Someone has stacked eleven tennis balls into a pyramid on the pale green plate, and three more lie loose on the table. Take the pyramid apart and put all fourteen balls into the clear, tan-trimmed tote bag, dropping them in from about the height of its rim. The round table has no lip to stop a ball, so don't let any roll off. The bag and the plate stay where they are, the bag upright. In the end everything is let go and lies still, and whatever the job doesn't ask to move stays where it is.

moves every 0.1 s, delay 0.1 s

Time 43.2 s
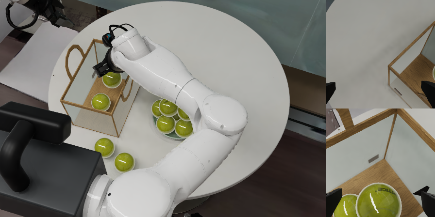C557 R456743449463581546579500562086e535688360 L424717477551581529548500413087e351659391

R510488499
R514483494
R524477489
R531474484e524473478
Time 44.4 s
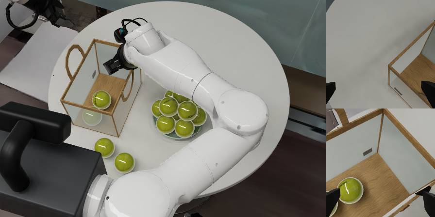C557 R467733444464581547579499561088e543674353 L424717477551581529548500413087e351659391

R534509501502501498500e512494485
R567516498503504497500e523489469
R590523487502504497500e530487454
R600528472501503497500e530488443
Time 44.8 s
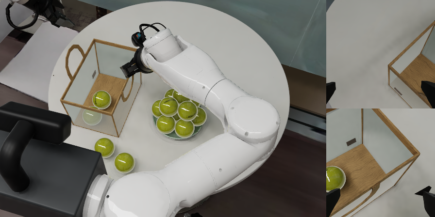C557 R484737443467580550580496560088e549672345 L424717477551581529548500413087e351659391

R598533456e527492437
R581535442498499500500e521498436
R560534436496497503500e514503441
R538528443496498504500e508505453
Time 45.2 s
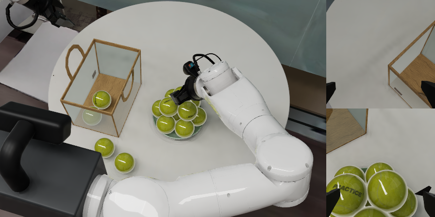C557 R520750425467580549579495561088e559669322 L424717477551581529548500413087e351659391

R519518462497499503500e503504471
R505506484e501502488
R500500497
hold
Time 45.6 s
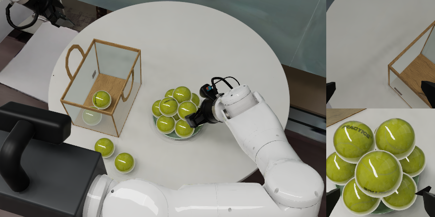C557 R528756412464581546578500562088e561670311 L424717477551581529548500413087e351659391

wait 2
R495508507
R490518513
R488526514
R488528514
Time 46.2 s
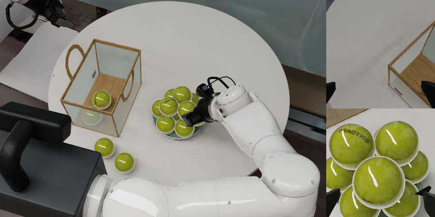C557 R525761416463581547578500562088e560671316 L424717477551581529548500413087e351659391

R491523511
R493518508
R497509505500499500460
R499503502500499500460
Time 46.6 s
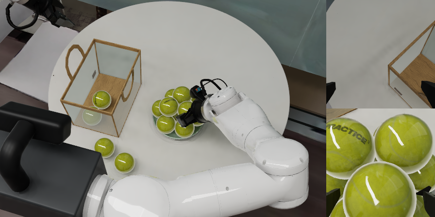C557 R521769420463581546578500563081e559672324 L424717477551581529548500413087e351659391

R501501501500500500460
R500501500500500500460
R500500500500500500460
R500500500500500500460
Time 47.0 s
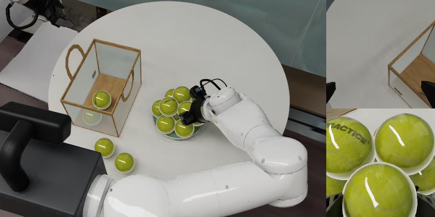C557 R521769420463581546578500563063e558672325 L424717477551581529548500413087e351659391

R500491500
R500482500
R500472501
R500467501
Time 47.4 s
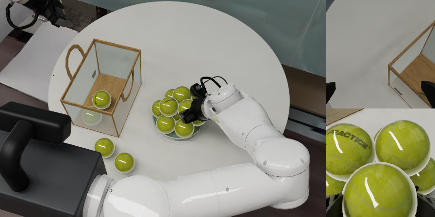C557 R521765420463581545578500563063e559671324 L424717477551581529548500413087e351659391

R500477502
R499491502
hold
hold
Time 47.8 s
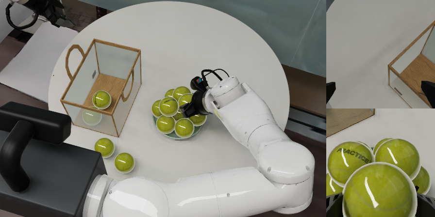C557 R521758420463581546578500563063e559669321 L424717477551581529548500413087e351659391

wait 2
R491488502
R482477504
R467465509
R457463510
R456467509
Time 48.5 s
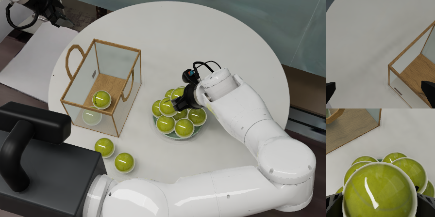C557 R513749422464581546579500562063e559667322 L424717477551581529548500413087e351659391

R462475507
R466481507
R466483507
R466485507
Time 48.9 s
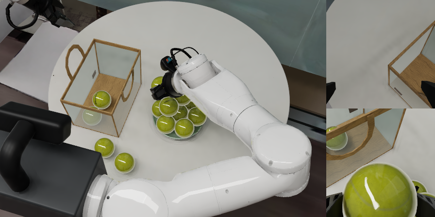C557 R498740425463581546578500562063e557664328 L424717477551581529548500413087e351659391

R466486507
R465488507
R465491506
R464494506500498500490
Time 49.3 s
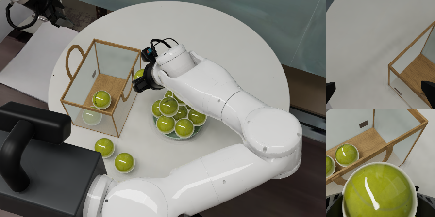C557 R485735428463581546578500562063e553661335 L424717477551581529548500413087e351659391

R463496506
R464499507
R465501508
R465507507
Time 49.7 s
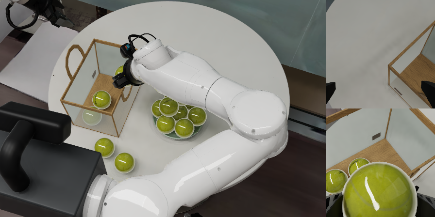C557 R470734430463581546577500563063e548660345 L424717477551581529548500413087e351659391

R466511507
R469517506e480503525
R473520506e480505523
R482519503
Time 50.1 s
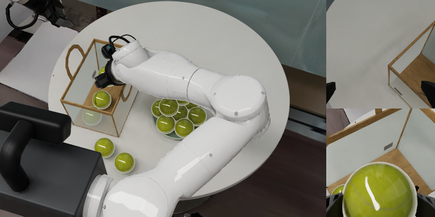C557 R457738433462580546577500564063e540661354 L424717477551581529548500413087e351659391

R488516502
R495510502499500500525
R498506501499500499525
R500499501500500499522
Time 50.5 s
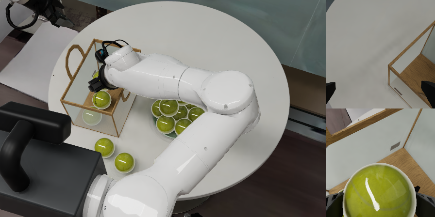C557 R453744434463581545577500564074e537663359 L424717477551581529548500413087e351659391

R500496500500500500505
R505489499
R509484497
R523476492500505500500
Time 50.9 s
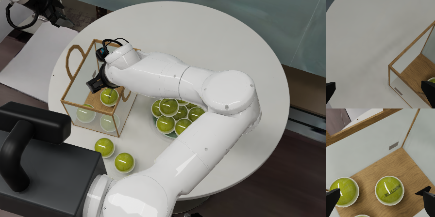C557 R454741433463581545577500564087e538661357 L424717477551581529548500413087e351659391

R535471487500509500500
R538470487501512500500
R534473488501515500500
R518484492501509500500
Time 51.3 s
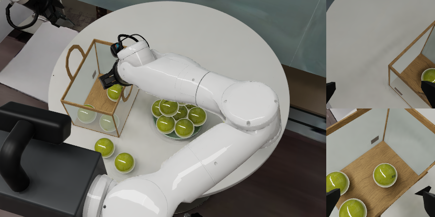C557 R468731429471582550586500551087e545657347 L424717477551581529548500413087e351659391

R503494498
hold
hold
hold
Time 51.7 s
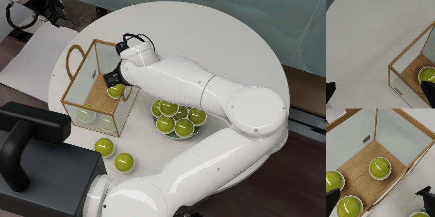C557 R471728427473581552588500547087e548656344 L424717477551581529548500413087e351659391

hold
R506505501500503501500e503506497
R524521501501511502500e511520490
R547540495502522503500e519535479
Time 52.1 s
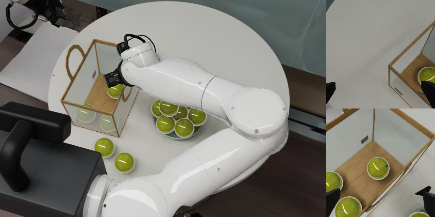C557 R473730428475580554590500543087e549659342 L424717477551581529548500413087e351659391

R563556481500529502500e522543469
R568561466497532501500e520542464
R560554460496528500500e514533465
R538535468496518499500e508520475
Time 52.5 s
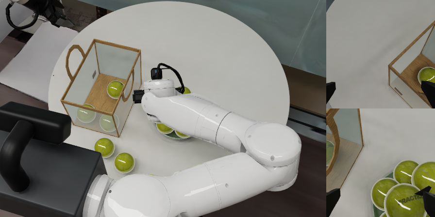C557 R499750421498579561600500503087e556673332 L424717477551581529548500413087e351659391

R515516483498507500500e503508489
R501503496
hold
hold
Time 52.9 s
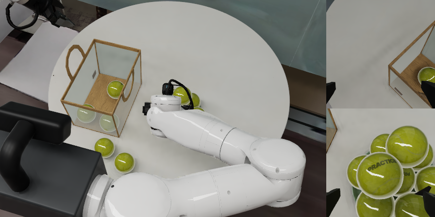C557 R506756415505581559600500492087e558677327 L424717477551581529548500413087e351659391

hold
R501510507
R502520514499501500500
R504527517
R503528518
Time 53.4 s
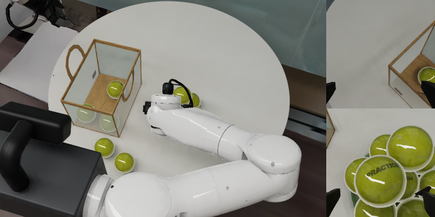C557 R506761419505581559600500492087e557678330 L424717477551581529548500413087e351659391

R503524514
R502519511
R502510506500500500460
R501504501500500500460
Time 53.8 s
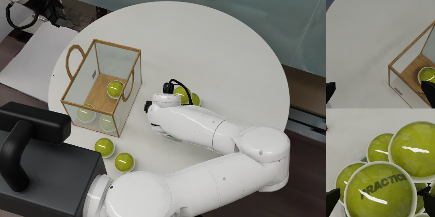C557 R506769424505581559600500492081e554681336 L424717477551581529548500413087e351659391

R501501500500500500460
R501501500500500500460
R501501499500500500460
R501501499500500500460
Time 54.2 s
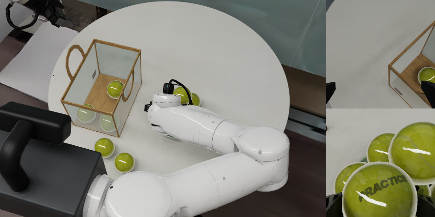C557 R506769425505581559600500492064e554681336 L424717477551581529548500413087e351659391

R501492500
R501482500
R500471501
R499465502
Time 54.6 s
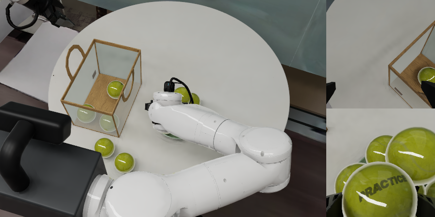C557 R507765424505581558600500492064e555680335 L424717477551581529548500413087e351659391

R499477502
R499490503
hold
hold
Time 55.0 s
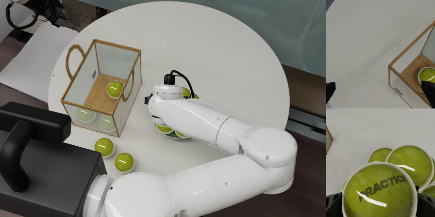C557 R507758425505581559600500492064e555677334 L424717477551581529548500413087e351659391

R488491502500499500490
R477482505500498500490
R463470509501495500490
R458464510501495500490
R454460510501494500490
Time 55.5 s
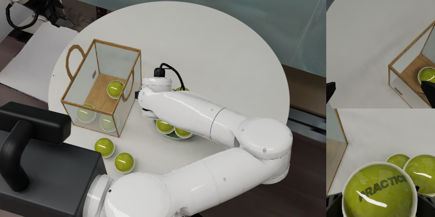C557 R497751426503581558600500495064e553675339 L424717477551581529548500413087e351659391

R455460510501494500490
R457465510501495500490
R460470510501495500490
R463482509501496500490
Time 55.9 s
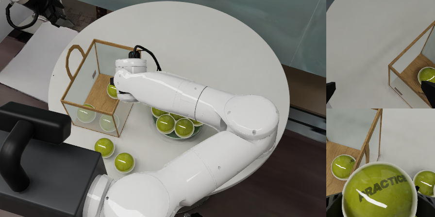C557 R480737429499582558600500502064e546670350 L424717477551581529548500413087e351659391

R466490509501497500490
R467501507500497500490
R467506507501497500490
R468511506
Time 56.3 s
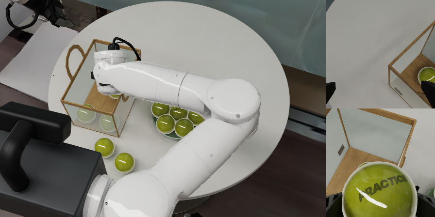C557 R466735432496581558600500506064e538668358 L424717477551581529548500413087e351659391

R469514506500497500490
R470516506499497500490
R472517506500497500490
R478513504
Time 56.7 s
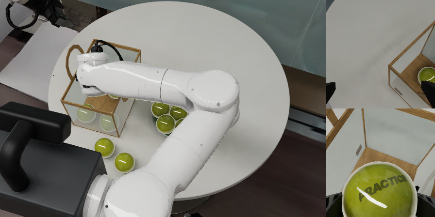C557 R453740435494581558599500510064e529671366 L424717477551581529548500413087e351659391

R484511502
R492506502500499500525
R498504501500499500525
R500499501500500500521
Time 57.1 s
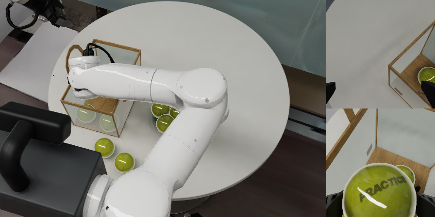C557 R448743435493581559599500512075e525673369 L424717477551581529548500413087e351659391

R501496500
R505489500
R510484499
R525476497500503500500
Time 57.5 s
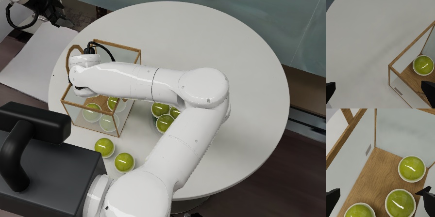C557 R449741435493581558599500512088e526672367 L424717477551581529548500413087e351659391

R538471495500504500500
R540469497501506500500
R536473496501507500500
R519484497501504500500
